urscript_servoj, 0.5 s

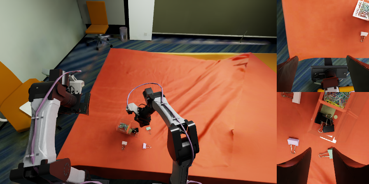R joints 21 109 94 -68 -33 -71, 329 -36 123, -10 55 -83, 99 9 -5, 37. L joints 12 85 110 -88 6 10, 270 276 299, 46 -1 -89, 0 -100 1, 87. Camera -80 -40 823, 70 4 -72, 6 -100 1
servoj([0.3597, 1.9046, 1.6423, -1.1853, -0.5796, -1.2461]) # right
rq_move(146) # right
servoj([0.2105, 1.4827, 1.9117, -1.5326, 0.0999, 0.1793]) # left
rq_move(0) # left

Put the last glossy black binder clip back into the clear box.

servoj([0.2547, 1.8573, 1.6576, -1.2855, -0.6124, -1.4075]) # right
rq_move(149) # right
